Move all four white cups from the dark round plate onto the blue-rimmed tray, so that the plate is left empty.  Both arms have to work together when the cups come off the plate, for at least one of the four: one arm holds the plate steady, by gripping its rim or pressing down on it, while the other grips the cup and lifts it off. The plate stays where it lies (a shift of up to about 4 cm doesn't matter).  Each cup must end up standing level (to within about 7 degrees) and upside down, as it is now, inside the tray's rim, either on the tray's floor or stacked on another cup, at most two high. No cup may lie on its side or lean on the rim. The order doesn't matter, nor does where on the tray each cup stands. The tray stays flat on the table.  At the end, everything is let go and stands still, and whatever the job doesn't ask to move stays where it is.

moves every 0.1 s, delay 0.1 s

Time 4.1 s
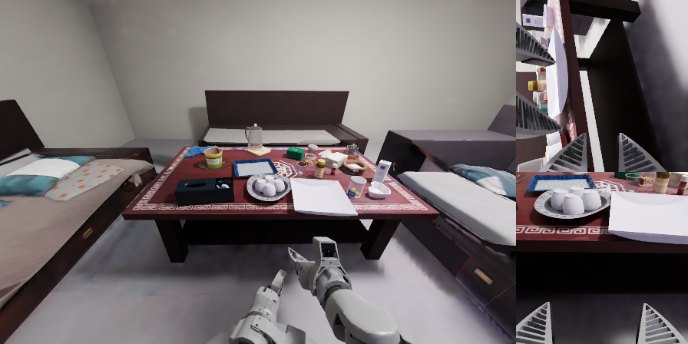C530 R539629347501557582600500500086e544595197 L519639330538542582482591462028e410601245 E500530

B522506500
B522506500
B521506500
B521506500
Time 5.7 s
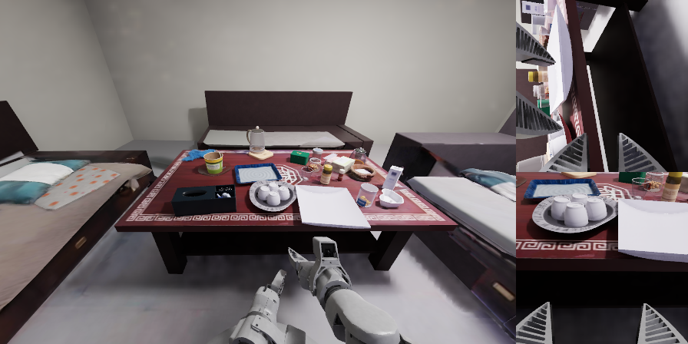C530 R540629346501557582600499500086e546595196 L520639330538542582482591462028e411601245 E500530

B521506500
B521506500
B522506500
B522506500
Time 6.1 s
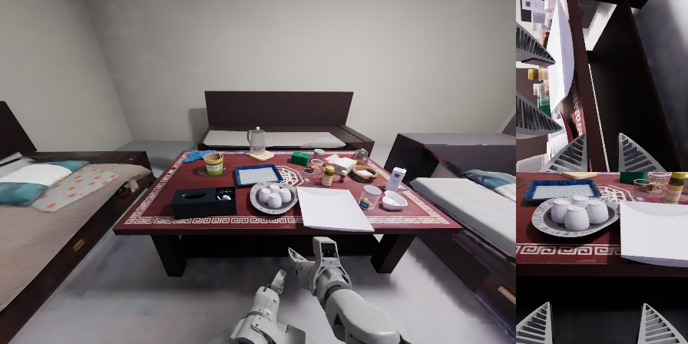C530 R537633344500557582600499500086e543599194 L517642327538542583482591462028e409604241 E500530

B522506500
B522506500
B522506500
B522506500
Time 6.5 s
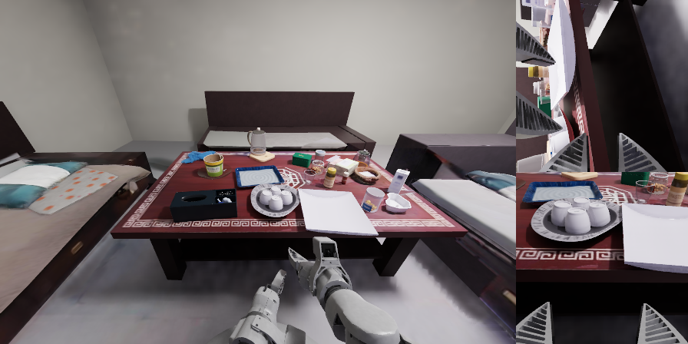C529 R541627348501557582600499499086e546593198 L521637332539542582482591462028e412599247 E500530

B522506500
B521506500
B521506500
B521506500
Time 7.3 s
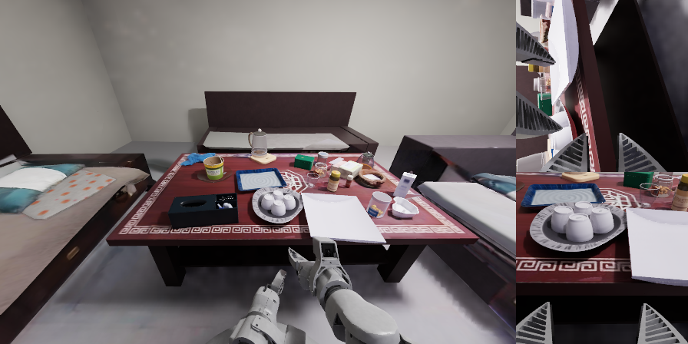C530 R540630345501557582600499499086e545596195 L520639329539542582482591462028e410601244 E500530

B522506500
B522506500
B522506500
B522506500
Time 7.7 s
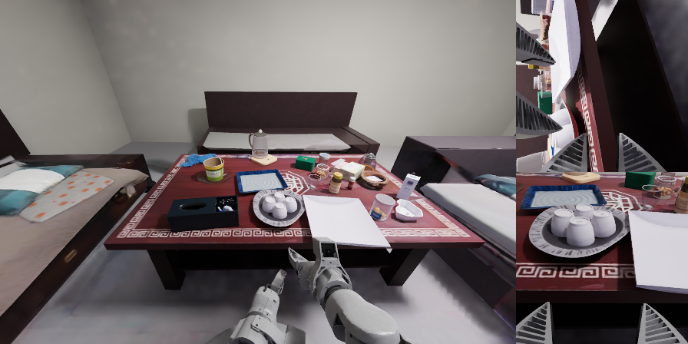C530 R537630345500557582600499500086e543596195 L517640328538542582482591462028e408602243 E500530

B522506500
B521506500
B521506500
B521506500
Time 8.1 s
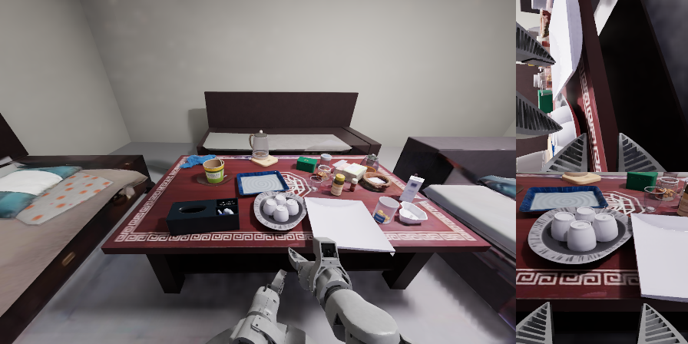C530 R537630347501557582600499499086e542596197 L517639330539542582482591462028e408601246 E500530

B521506500
B522506500
B522506500
B522506500
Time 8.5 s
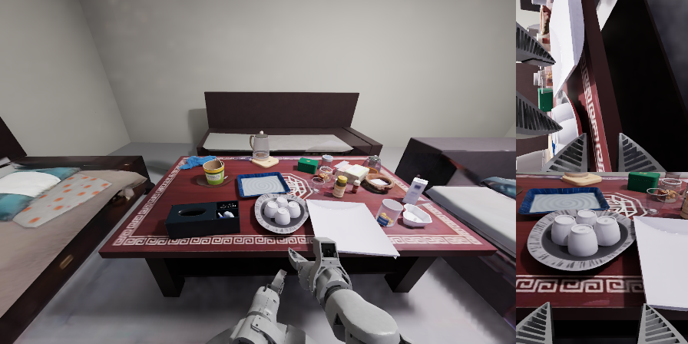C529 R539629347501557582600499499086e544595197 L519639331539542582482591462028e409601246 E500530

B522506500
B522506500
B522506500
B522506500
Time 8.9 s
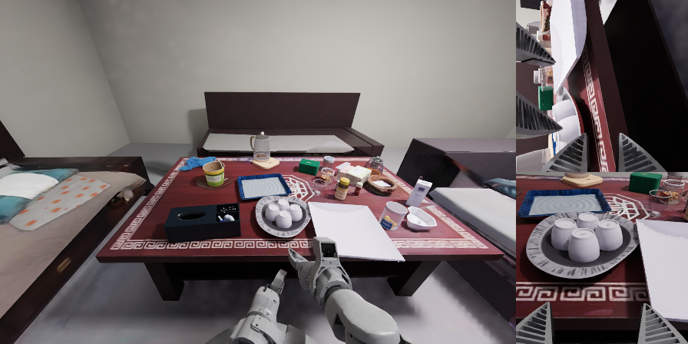C530 R539630347501557582600499499086e545597197 L519640330538542582482591462028e410602245 E500530

B521506500
B521506500
B521506500
B522506500
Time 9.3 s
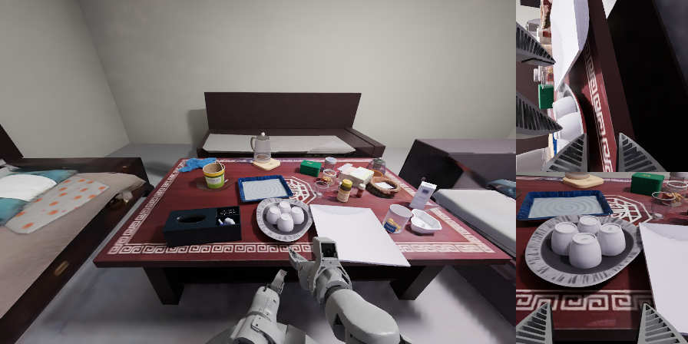C530 R540630349500557582600499500086e546596199 L520640332538542582482591462028e411602246 E500530

B522506500
B522506500
B522506500
B522506500
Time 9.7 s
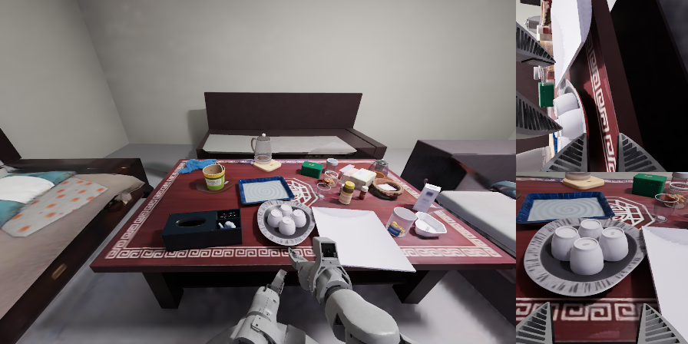C530 R543632346500557582600499500086e549598196 L523642329538542582482591462028e414604244 E500530

B521506500
B521506500
B521506500
B522506500
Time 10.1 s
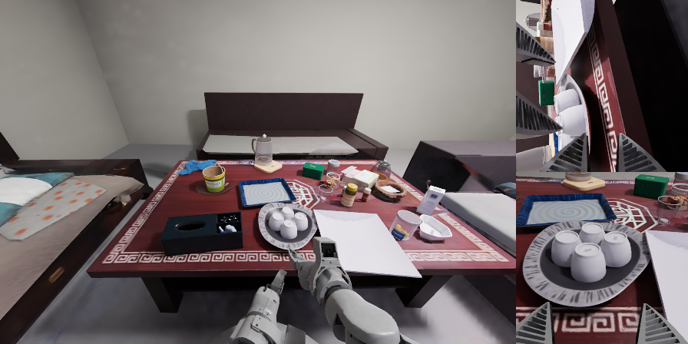C530 R541632350501557582600499500086e546598200 L521641334538542582482591462028e412603249 E500530

B522506500
B522506500
B522506500
B522506500
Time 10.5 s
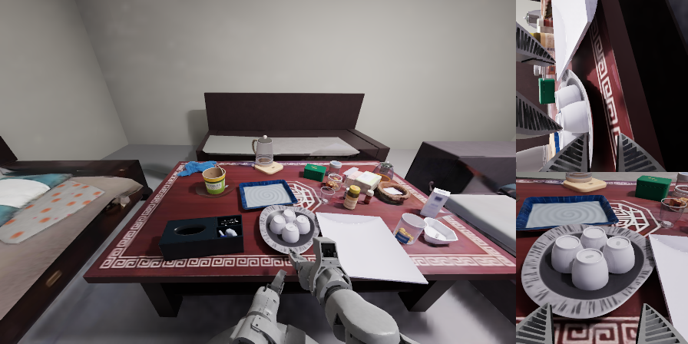C531 R539632346502557582600499498086e543599196 L519642330539542582482591462028e409604246 E500530

B522505500
B522506500
B521506500
B521506500
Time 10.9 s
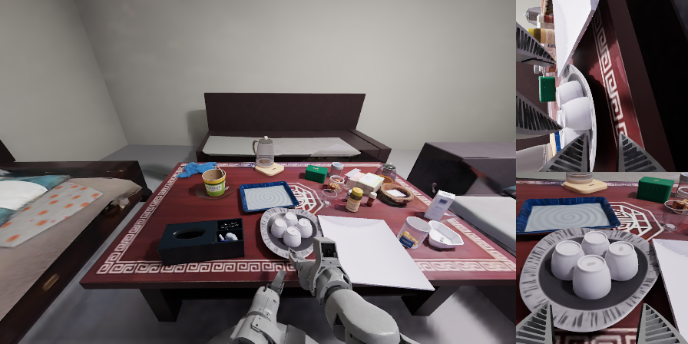C530 R539629345501557582600499499086e544595195 L519638328539542582482591462028e410600243 E500530

B521506500
B521506500
B522506500
B522506500
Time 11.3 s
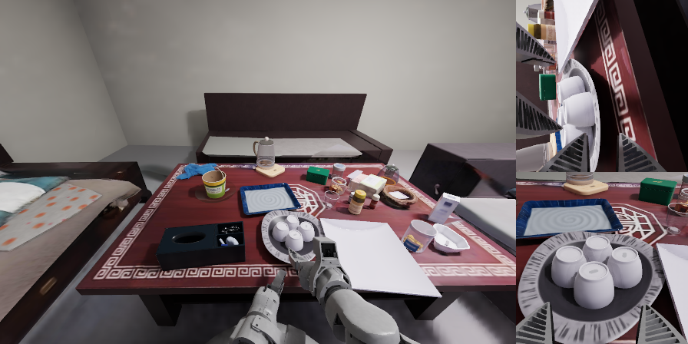C529 R541631346501557582600499499086e546597196 L521641329539542582482591462028e412603244 E500530

B522506500
B522506500
B517505500
B512503500
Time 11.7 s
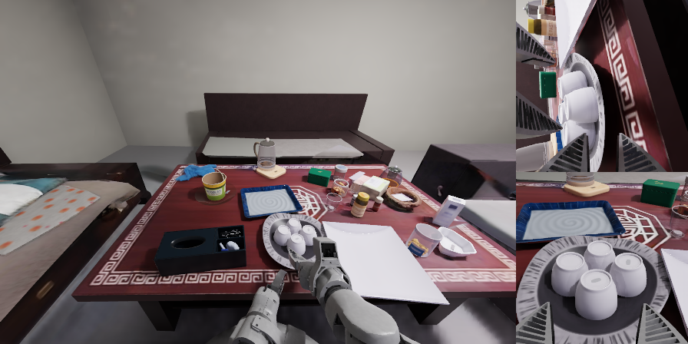C530 R541629348500557582600499500086e548595197 L522638331538542582482591462028e413600245 E500530

B507502500
hold
hold
hold
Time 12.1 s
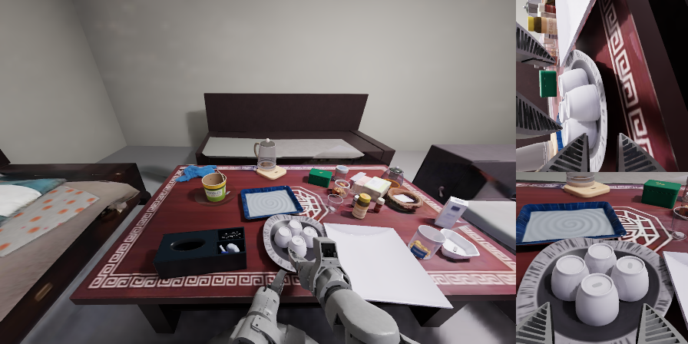C529 R541628348501557582600499500086e546594199 L521637331538542582482591462028e412600247 E500530

hold
R500506506 L503505506
R500511512498500500500 L506509512
R501520524495501501500 L510512520
R500528534494501501500 L512514524
R499526533496500501500 L512512525
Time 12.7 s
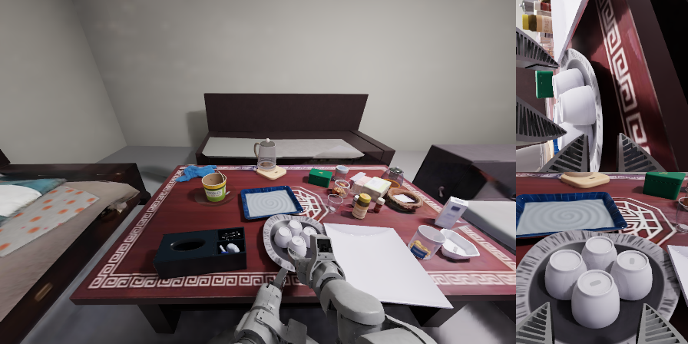C529 R541636356501562579600499499086e543599208 L524643338538542582482591462028e415601250 E500530

R498521528 L511511524
R499516519 L509508520
R499511513 L507506515
R500507508499500501495 L505503509500501500495
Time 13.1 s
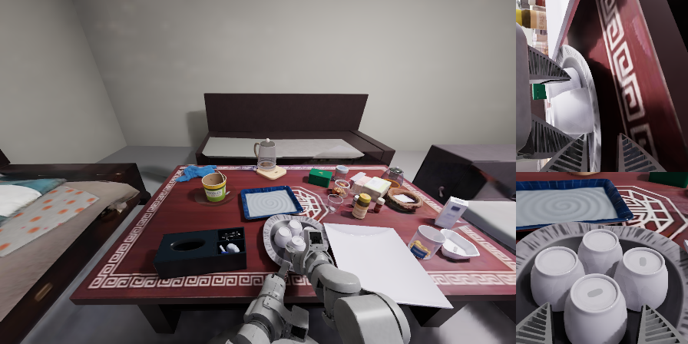C529 R541643364501563578600500499086e541602218 L527647345538542582482591462028e418602254 E500530

R500504505499500501495 L503501505500500500495
R500502502500500500492 L501500503500500500492
R500502500500500500492 L500500501500500500492
R500501500500500500492 L499500501500500500492
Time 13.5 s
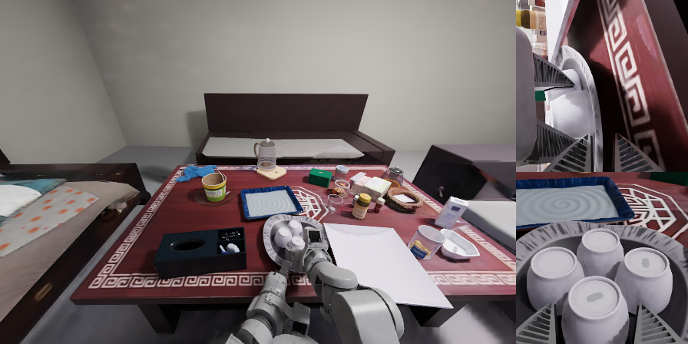C529 R541644365501563578600500499074e541603220 L528647346539542582482591462016e419603256 E500530

R500501499500500500492 L499500501500500500493
R500501499500500500492 L500500501500500500494
R500501500500500501492 L500499501500500500495
R500501500500500501492 L500499501500500500495
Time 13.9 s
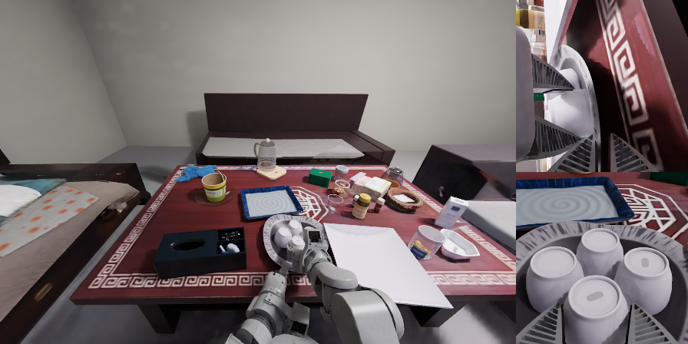C529 R541644365500563578600500499062e541603219 L528647346539542582482591462011e419602256 E500530

R500500500500500500492 L500499501500500500495
R500501499500500500495 L500500500500500500506
R500501499500500500495
R500501499499500500506
